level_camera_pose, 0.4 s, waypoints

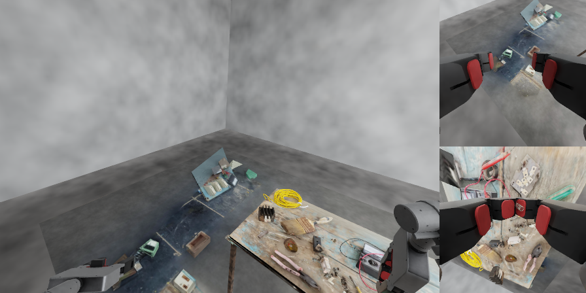R 635 735 452, 19 96 23, -57 29 -76, 2. L -439 832 580, -4 67 74, 100 3 3, 106. Base. Camera 824, 1 40 92, 100 -3 0
R659684363519596523443529424002 L390708395496567574600503503106 B500500500

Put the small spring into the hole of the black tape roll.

R674683368517596523445528421001
